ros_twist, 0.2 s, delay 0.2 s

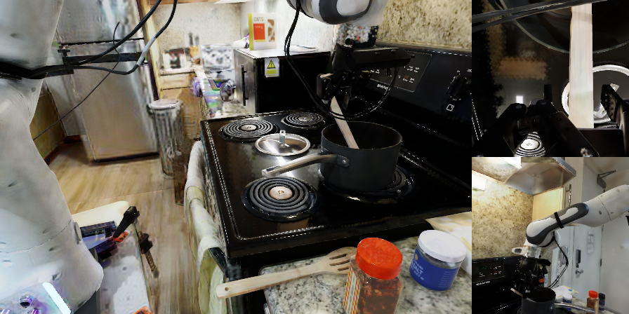R 706 83 159, 5 25 -97, -98 18 0, 55. Camera 155 -475 394, 36 82 -45, 90 -43 -6

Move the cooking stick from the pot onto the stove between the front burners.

twist: {linear: {x: 0.000, y: 0.000, z: 0.000}, angular: {x: 0.00, y: 0.00, z: 0.00}}
gripper: {position: 0.056}
